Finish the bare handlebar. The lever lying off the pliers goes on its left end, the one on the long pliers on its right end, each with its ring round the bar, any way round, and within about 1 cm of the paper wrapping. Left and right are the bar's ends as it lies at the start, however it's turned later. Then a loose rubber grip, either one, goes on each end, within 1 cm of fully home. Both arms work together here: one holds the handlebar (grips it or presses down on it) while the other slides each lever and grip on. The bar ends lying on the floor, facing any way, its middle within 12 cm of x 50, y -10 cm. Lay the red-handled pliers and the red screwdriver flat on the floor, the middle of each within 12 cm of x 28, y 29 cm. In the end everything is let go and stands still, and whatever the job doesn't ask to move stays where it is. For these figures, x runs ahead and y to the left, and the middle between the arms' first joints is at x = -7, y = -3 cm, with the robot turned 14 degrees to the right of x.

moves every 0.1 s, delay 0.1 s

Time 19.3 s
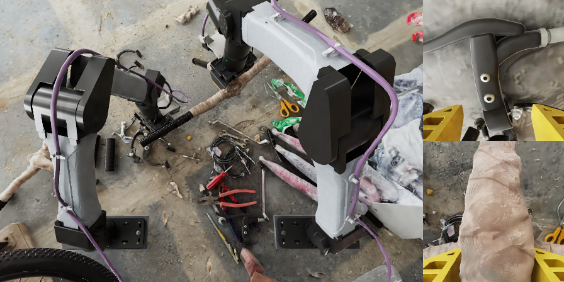C575 R512639335496600509577498564046 L451693315498600493572497431052

L504510518507498499500
R500502500 L504509517507499499500
R500502500 L504508516506499499500
L504508516506499499500
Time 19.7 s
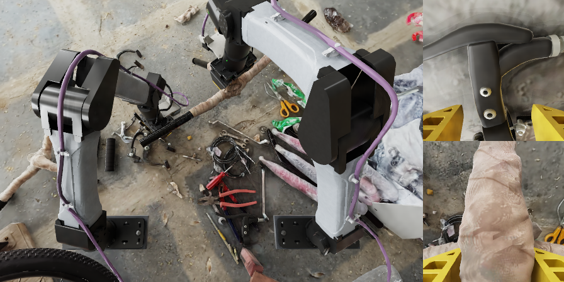C575 R512639335496600509577498564046 L451696315498600494573497431052

L504508515506499499500
L504506516506499499500
L504503516506499499500
L504501517506499499500
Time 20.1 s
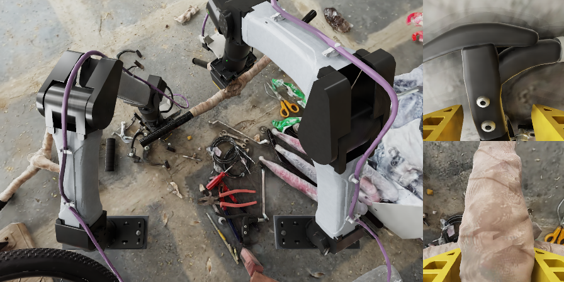C575 R512639335496600509577498564046 L451698315498600494573497431052

L504500517506499499500
L504500516506499499500
L504500516506499499500
L503500514505499499500
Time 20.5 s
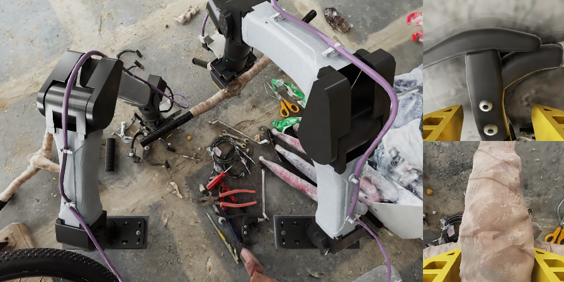C575 R512639335496600509577498564046 L451698317499600496573498431052

L503500509504499499500
L501500504
hold
hold
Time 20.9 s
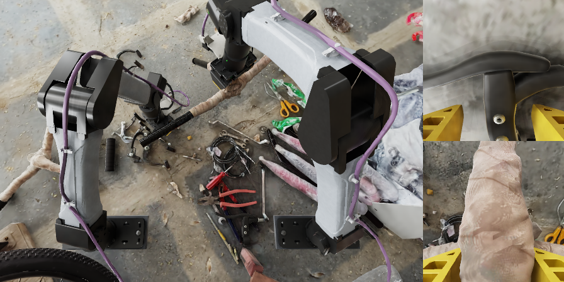C575 R512639335496600509577498564046 L452698320500600500573500432052

L500500497
L500500497
L500500497
L499500497
L500500497
L500500497
L500500497
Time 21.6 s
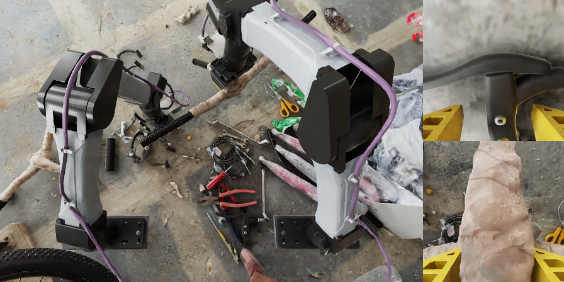C575 R512639335496600508577498564046 L452698320500600500573500432052

L499500497
L500500497
hold
hold
hold
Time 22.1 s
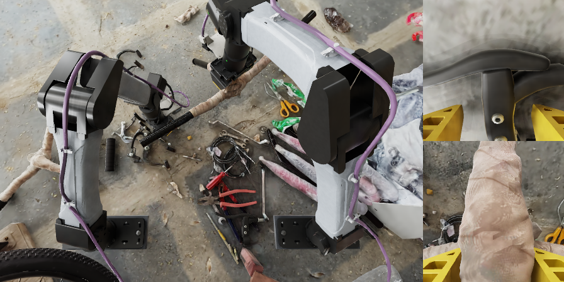C575 R512639335496600508577498564046 L452698319500600500573500432052

hold
L500499500500500500460
L500499500500500500460
L500484500500500500469
L499469501500500500481
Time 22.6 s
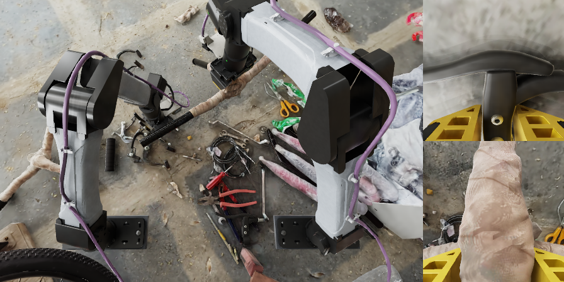C575 R512639335496600508577498564046 L452698319499600500573500432021

L500462501500500500481
L497450503502499499481
L495444505505497498490
L492444501505496498490
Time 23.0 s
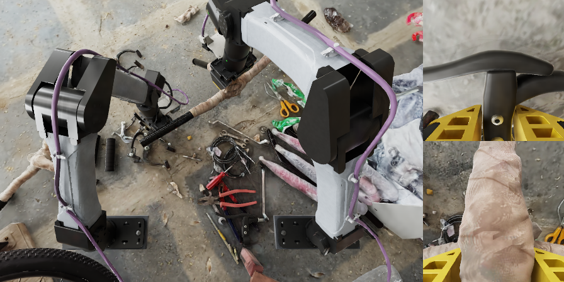C575 R512639335496600508577498564046 L451687317500600501574501432021

L489446497505494497490
L484448496506492495490
L481448494506490494490
L487457497506492494490
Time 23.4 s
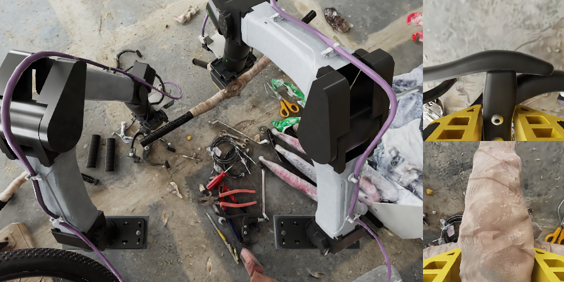C575 R512639335496600508577498564046 L447675315500600505577503437021

L490457499507493493490
L491456497507493493490
L488451494507492492490
L490457497506493493490
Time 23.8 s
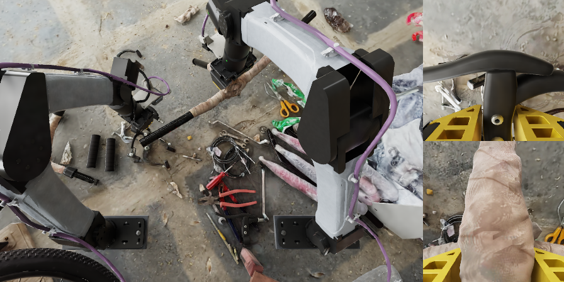C575 R512639335496600508577498564046 L442662313503599512582504443021

L491457498507493492490
L491457494507493492490
L489452490507492492490
L491458494506493493490
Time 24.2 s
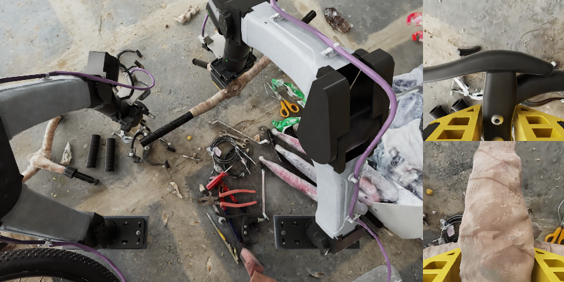C575 R512639335496600508577498564046 L437651311506598519586505450021

L492457496507493492490
L491458493506493492490
L488452491508492491490
L491458493507494492490
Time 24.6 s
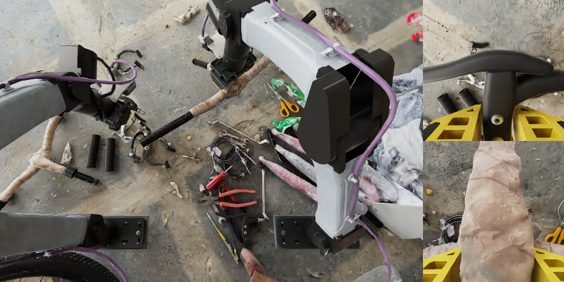C575 R512639335496600508577498564046 L433641309508597524590504456021

L492458493507494492490
L492458492507494492490
L489450493509493492490
L492453498510494493490
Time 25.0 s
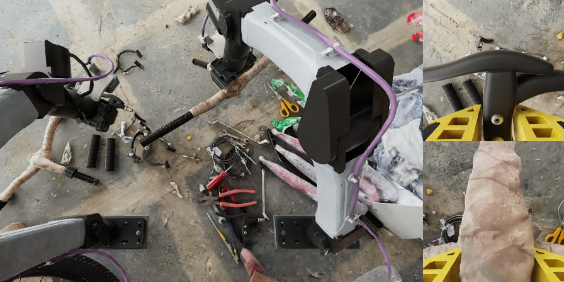C575 R512639335496600508577498564046 L429632305510596527593501463021

L493449499511494493490
L494446499512493492490
L492445498513493492490
R500500500500506500490 L498447495516491491490
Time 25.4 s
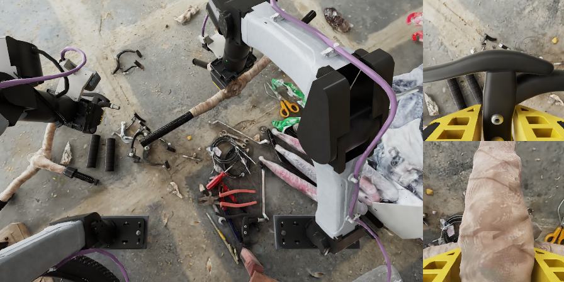C575 R512639335496600508577498564046 L425622302511594534596499471021

R501500500500513501490 L505453491517490490490
R501500501500520501490 L519469486517489489490
R501501501500524502490 L528485481516488489490
R501501500500523502490 L534503482514488489490
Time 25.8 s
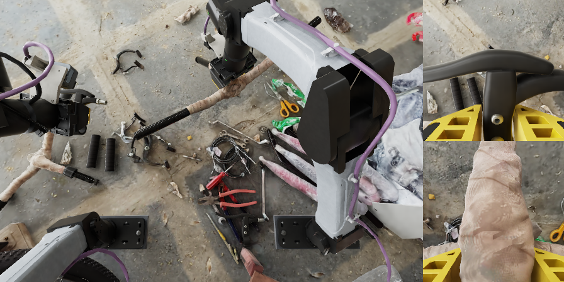C575 R512639335496600508586499551046 L430616293513588546598495482021

R502501501500521501490 L535506491515489491490
R502501501500519501490 L529504499517487493490
R502501501500514500490 L517497508516488495490
R502501501500510500490 L513493511516487495490
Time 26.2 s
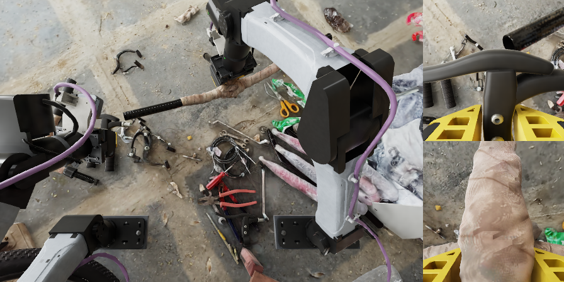C575 R512639335496600508593501538046 L441623286516586549598490485021

R502501501501506499490 L511490514516488496490
R502501501501504499490 L512491512516490496490
R502501501 L511490512515491496490
R503501501 L507488514515491496490
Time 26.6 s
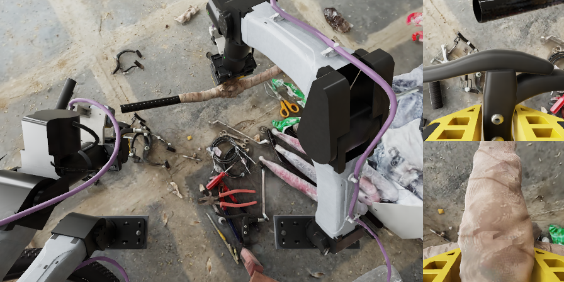C575 R512639335496600508594501534046 L446627284514583554599488492021

R502501501 L506486515515492496490
R502501501 L505485515514493496490
R502501501 L506484514514494496490
R502501501 L506484514513494496490
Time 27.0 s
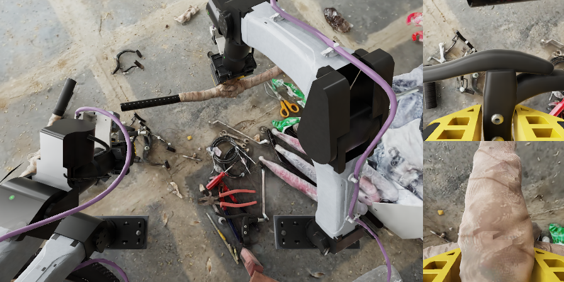C575 R512639335497600509595500532046 L447629283512582556599488495021

L507485513513495496490
L505484514513495496490
L503482515512496497490
R501501499 L502481516512496497490
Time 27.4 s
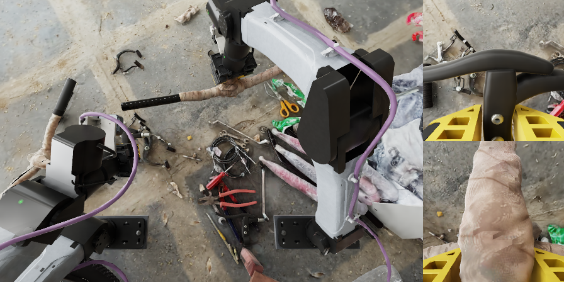C575 R512639335497599510595500532046 L448630282511581558599488498021

L502480517512497497490
L503480516512498496490
L503480516511498496490
L503483514510498497490
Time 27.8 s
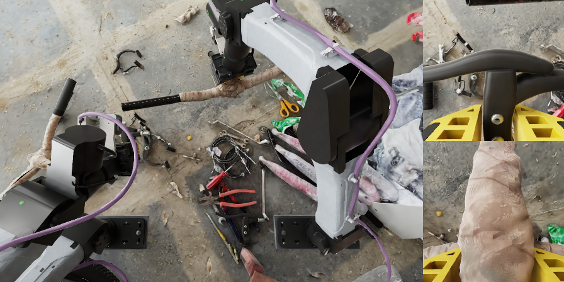C575 R512639335497600509595500532046 L449628284511578561599487498021

L502487511507499498490
L501491507505499499490
L501494504
L501496502
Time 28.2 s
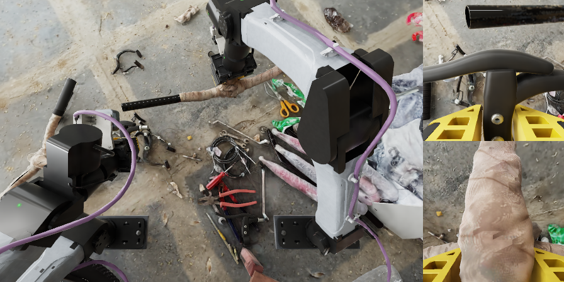C575 R512639335497600509595500532046 L449626286511575566599486499021

L501498501
hold
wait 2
L493494512503506499490
L486490524506512498490
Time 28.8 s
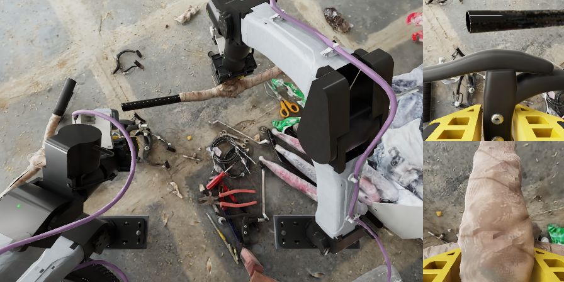C575 R512639335497600509595500532046 L449625287512574566599486499021

L486488527507514498490
L493485530509522499490
L500482534511529498490
L501479532512527498490
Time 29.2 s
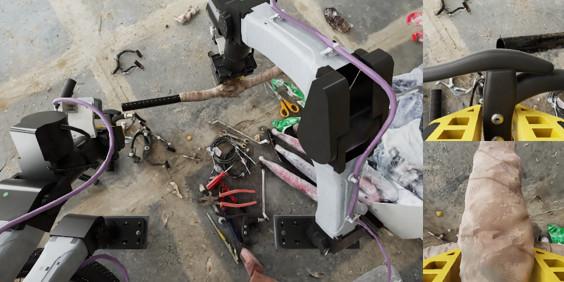C575 R512639335497600509595500532046 L438624296516571568599484493021

L500478536514528498490
L502480536515529497490
L504481530514525497490
L506490527511519498490
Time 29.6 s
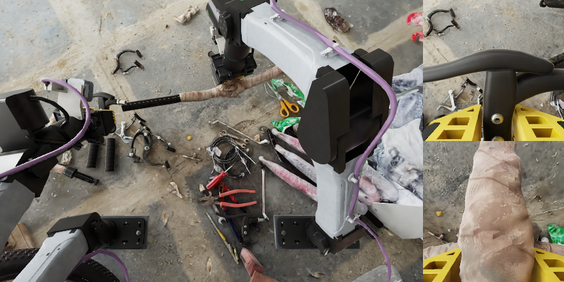C575 R512639335497600509595500532046 L434623305527567569596484478021

L511494523510515498490
L510499523507511498490
L508498517506509498490
L508496515505508498490
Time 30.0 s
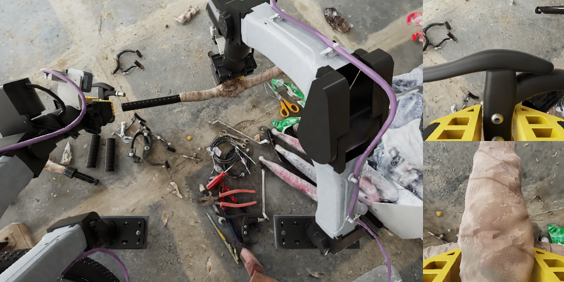C575 R512639335497600509595500532046 L434625311532565569595485471021

L508496514505508498490
L509498514504507498490
L509500512504507498490
L509500511503507498490
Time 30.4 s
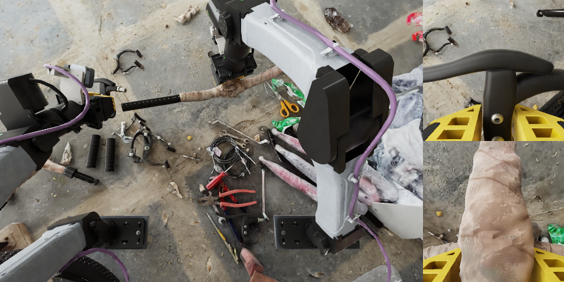C575 R512639335497600509595500532046 L434626314532564570594485470021

L507499511503506498490
L507500511503506498490
L507499509503506498490
L507498507502506498490
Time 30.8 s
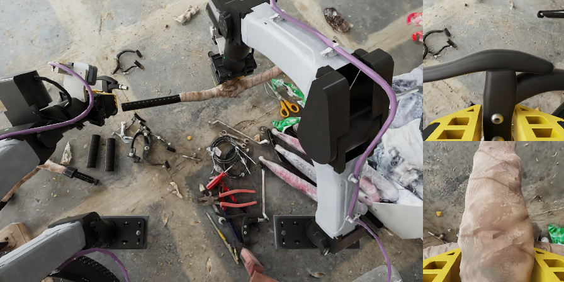C575 R512639335497600509595500532046 L434627317533563570594486469021

L507496505502506498490
L507496504502506498490
L508497502502506498490
L508498501502506498490
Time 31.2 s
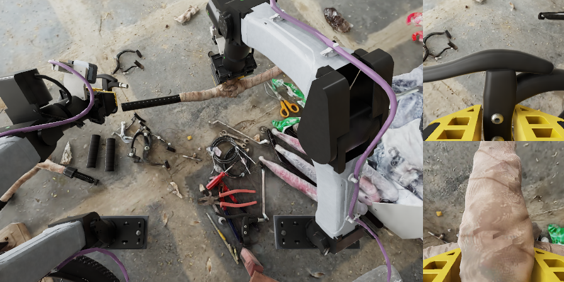C575 R512639335497600509595500532046 L434627317533563571594486468021

L507498501501505498490
L506498501501504498490
L504498501
L502500499
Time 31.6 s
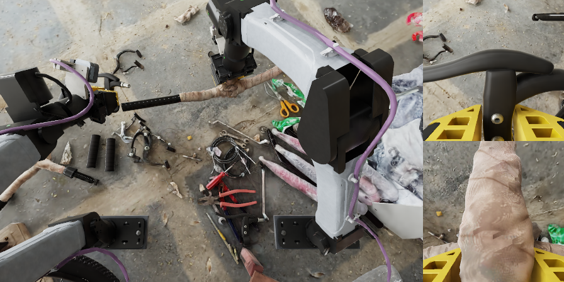C575 R512639335497600509595500532046 L436626318537561570592485464021

hold
hold
hold
hold
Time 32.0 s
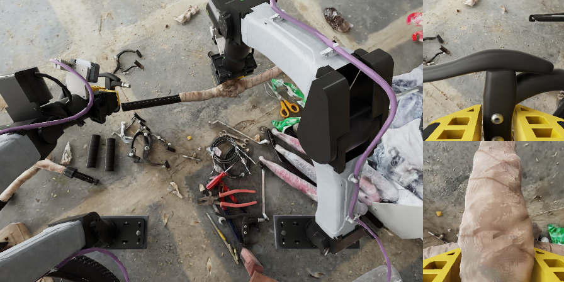C575 R512639335497600509595500532046 L436626318538561570592485463021

L503502500500499501490
L507502501
L511503502
L510505502500497501490
L505506501499495501490
L501507499498494500490
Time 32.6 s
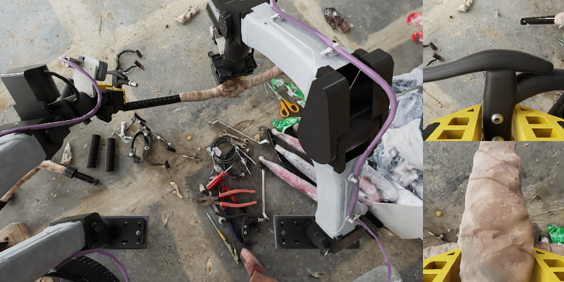C575 R512639335497600509595500532046 L441625319540559570590487459021

L499507495497494499490
L499505493497494499490
L500502491497495499490
L501500489497496499490
